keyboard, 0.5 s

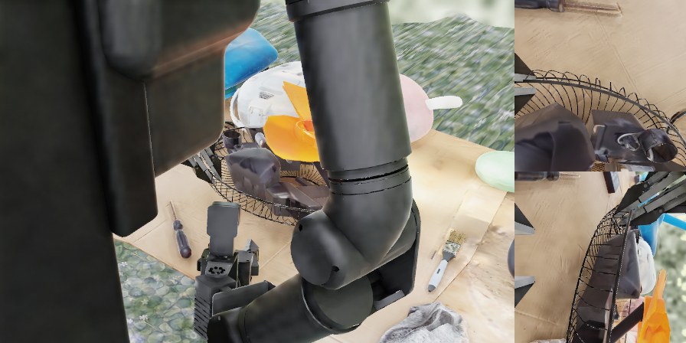R -38 715 842, 10 32 94, 99 1 -11, 40. L -82 638 958, 38 91 18, 83 -42 37, 5. Camera 756, 0 55 83, 100 0 0

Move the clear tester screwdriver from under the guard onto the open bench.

R> d42 s5 e11 z2 L> x5
